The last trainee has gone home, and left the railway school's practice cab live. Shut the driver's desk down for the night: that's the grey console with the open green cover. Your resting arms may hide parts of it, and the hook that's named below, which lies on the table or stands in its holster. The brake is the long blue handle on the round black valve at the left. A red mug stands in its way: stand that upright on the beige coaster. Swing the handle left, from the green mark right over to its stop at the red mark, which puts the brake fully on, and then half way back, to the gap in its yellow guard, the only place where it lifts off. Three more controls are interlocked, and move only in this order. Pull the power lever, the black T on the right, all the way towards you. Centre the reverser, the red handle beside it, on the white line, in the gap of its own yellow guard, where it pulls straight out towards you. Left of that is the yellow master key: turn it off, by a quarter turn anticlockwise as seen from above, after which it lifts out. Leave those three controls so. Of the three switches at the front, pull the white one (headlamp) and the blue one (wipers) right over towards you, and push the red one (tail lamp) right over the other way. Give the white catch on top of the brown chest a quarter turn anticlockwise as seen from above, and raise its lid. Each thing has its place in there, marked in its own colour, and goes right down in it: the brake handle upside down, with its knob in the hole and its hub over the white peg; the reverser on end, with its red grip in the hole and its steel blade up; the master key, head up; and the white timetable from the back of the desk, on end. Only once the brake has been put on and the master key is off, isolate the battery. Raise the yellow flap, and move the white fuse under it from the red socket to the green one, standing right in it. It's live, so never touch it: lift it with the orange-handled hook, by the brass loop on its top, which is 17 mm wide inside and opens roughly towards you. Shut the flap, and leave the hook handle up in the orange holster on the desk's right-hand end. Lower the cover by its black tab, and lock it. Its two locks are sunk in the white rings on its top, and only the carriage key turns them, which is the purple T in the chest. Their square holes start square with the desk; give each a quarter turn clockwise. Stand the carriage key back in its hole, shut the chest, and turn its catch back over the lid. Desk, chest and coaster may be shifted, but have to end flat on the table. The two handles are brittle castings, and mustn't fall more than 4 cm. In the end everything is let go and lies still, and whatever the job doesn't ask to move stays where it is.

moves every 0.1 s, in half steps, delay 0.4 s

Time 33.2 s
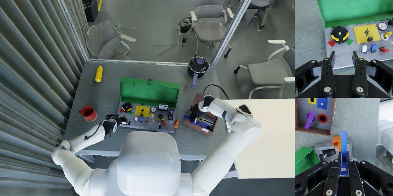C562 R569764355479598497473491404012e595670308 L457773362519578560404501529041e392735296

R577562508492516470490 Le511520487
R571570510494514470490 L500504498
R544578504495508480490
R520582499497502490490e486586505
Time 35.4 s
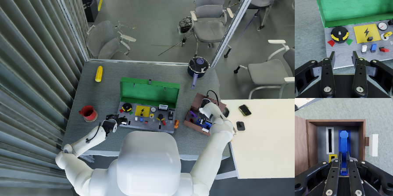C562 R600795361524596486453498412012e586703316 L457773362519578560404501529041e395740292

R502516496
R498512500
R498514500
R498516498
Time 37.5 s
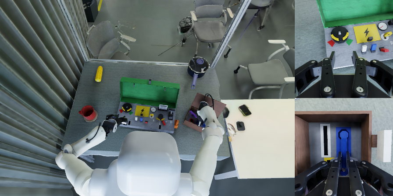C562 R600805360525596485453498412016e580716316 L457773362519578560404501529041e395740292

R498454500
R498408500
R493394512504490500533
R477410517504480498533
R459440520504470498522
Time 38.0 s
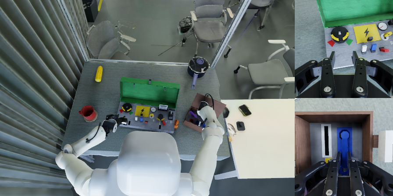C562 R599804360525596484454498411018e582714315 L457773362519578560404501529041e395740292

R451462523506464498505
R447476519504462498500
R449478519504462496500
R445480519504460496500
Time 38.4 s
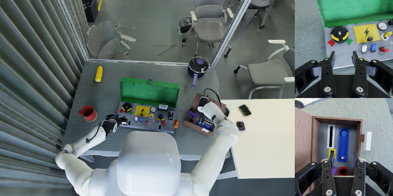C562 R596787361527595488463499407047e591701313 L457773362519578560404501529041e395740292

R443480519504460498500e481466517
R445480519504462498500e477464519
R449476523506462494500
R445482521506460496500
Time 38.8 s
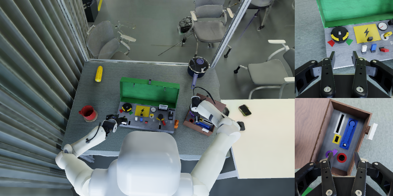C562 R585782365532595498490502401050e590697315 L457773362519578560404501529041e395740292

R445484519504460496500
R445484519504462496527e471474518
R445486521506462496527e467470520
R449484523506462494517
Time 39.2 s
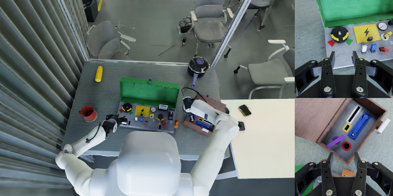C562 R575779368533594510518504402050e586692318 L457773362519578560404501529041e395740292

R447488521506462494500
R447490521506462494500
R447492519506462494500e461472518
R449492519506462494500e455466518
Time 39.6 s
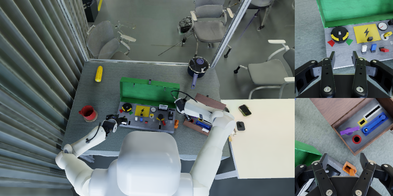C562 R564777372532592522545506411074e581688321 L457773362519578560404501529041e395740292

R451488523508460492500
R449492521506462492500
R449494519506462492500
R449494519508462492500e457478512
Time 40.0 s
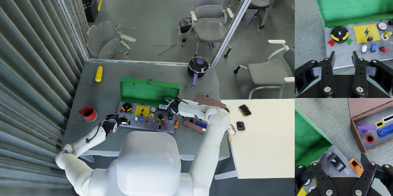C562 R553776376528590534568507427076e575685324 L457773362519578560404501529041e395740292

R449496519506464494500e454476510
R449492521506462492500
R451494523508462492500
R455504522508466494500
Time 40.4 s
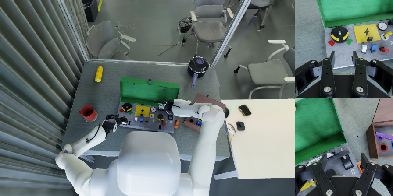C562 R543775380522586545586505449076e568682326 L457773362519578560404501529041e395740292

R459514522506472496500
R475528517502484498500
R489538515
R496524506
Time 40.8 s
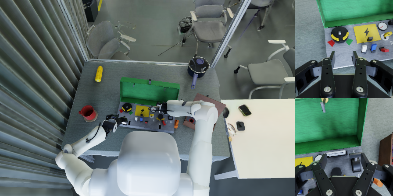C562 R533774384513583554597501474076e560680328 L457773362519578560404501529041e395740292

R498508500
hold
hold
R500512504
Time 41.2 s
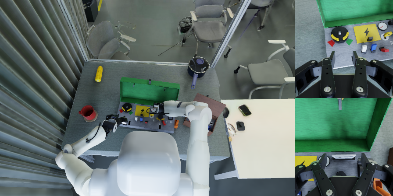C562 R529780388509582556599500484076e556684329 L457773362519578560404501529041e395740292

R500526508
R500534506500498500500
R500534506
R500520502500498500460
R500508498500498500460
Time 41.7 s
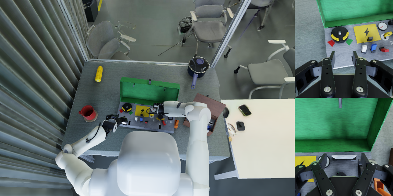C562 R529781388509582556599500484076e555686329 L457773362519578560404501529041e395740292

R500500500500500500460
R500500500500500500460
R500500500500500500460
R500500500500500500460
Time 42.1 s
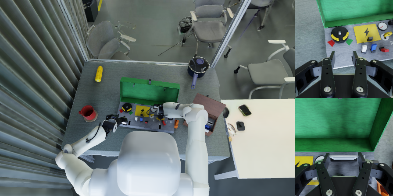C562 R529786389508582556599500485062e554690330 L457773362519578560404501529041e395740292

R500460500
R500420500
R514414499502502500490e540438490
R530432494502504500490e545452488
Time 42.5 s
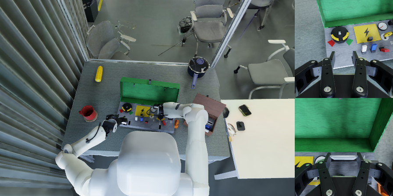C562 R529786389508582557599500485060e554689329 L457773362519578560404501529041e395740292

R557464481500508502490
R575480476500510500490
R596494465498514500490
R602494462500516500490
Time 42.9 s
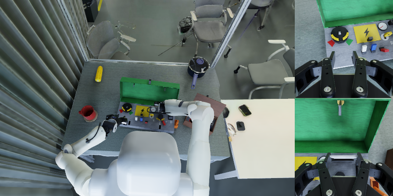C562 R531775388509582556599499485060e559681328 L457773362519578560404501529041e395740292

R608496460500516500490
R606496460500514502490
R606496460500514502490e582496452
R606496460500516500490e577498448
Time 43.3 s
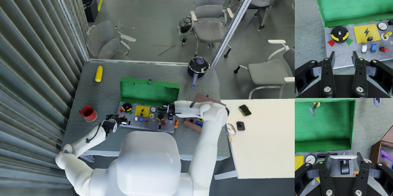C562 R547771382513583554597500477060e571676324 L457773362519578560404501529041e395740292

R606496458500516500490
R606496458500516500490
R606496462500514502490
R606498468500514502490
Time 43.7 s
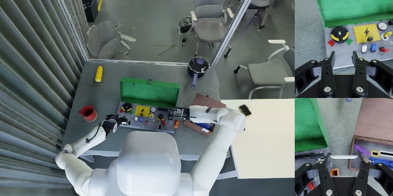C562 R568771373518583552595500468060e587674316 L457773362519578560404501529041e395740292

R609500484500512500490
R610502500500508500490e543520452
R589514511e532534466
R571530510
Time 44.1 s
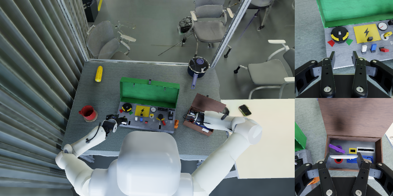C562 R589771365523584550591500458060e599673305 L457773362519578560404501529041e395740292

R536550508
R518562503
R502558500
R500546498
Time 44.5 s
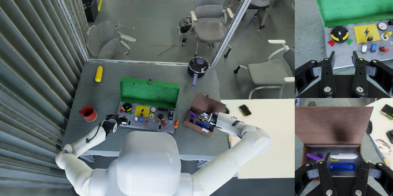C562 R609773365525584549589500454060e606677298 L457773362519578560404501529041e395740292

R498524500
R500508500e504512496
Re506506494
hold
